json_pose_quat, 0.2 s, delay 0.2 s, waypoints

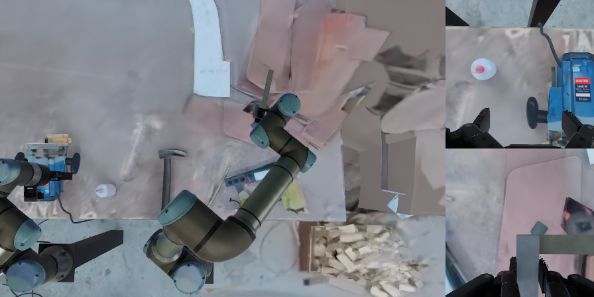R 586 -606 134, -3 10 -99, 97 -22 -5, 27. L 365 196 247, 0 0 -100, -1 100 0, 87. Camera 315 -424 1397, 14 0 -99, 1 -100 0
{"right": {"position": [0.586, -0.606, 0.134], "rotation": [0.048, -0.780, -0.624, -0.019], "gripper": 0.027}, "left": {"position": [0.365, 0.196, 0.247], "rotation": [0.001, -0.003, 1.000, 0.001], "gripper": 0.087}}

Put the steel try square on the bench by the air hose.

{"right": {"position": [0.494, -0.417, 0.114], "rotation": [0.027, -0.901, -0.433, 0.001], "gripper": 0.000}, "left": {"position": [0.364, 0.196, 0.247], "rotation": [0.001, 0.001, 1.000, 0.002]}}
